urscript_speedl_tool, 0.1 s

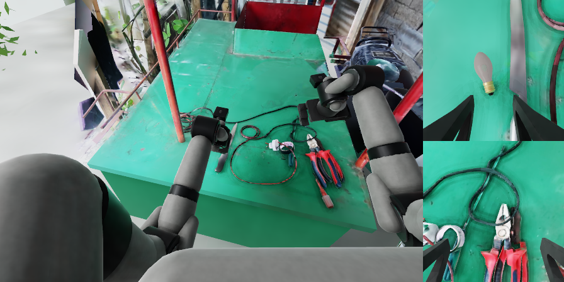R 336 437 523, 11 87 49, 99 -15 5, 89. L 22 545 514, 18 81 56, 95 0 -32, 39. Base. Camera 578, 0 72 70, 100 1 0

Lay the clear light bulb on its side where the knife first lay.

speedl(in_tool([0.000, 0.000, 0.000, 0.00, 0.00, 0.00]), a=5) # right
rq_move(3) # right
speedl(in_tool([0.039, -0.019, 0.022, -0.01, 0.02, 0.01]), a=5) # left
rq_move(144) # left
set_base([0.000, 0.000, 0.00])
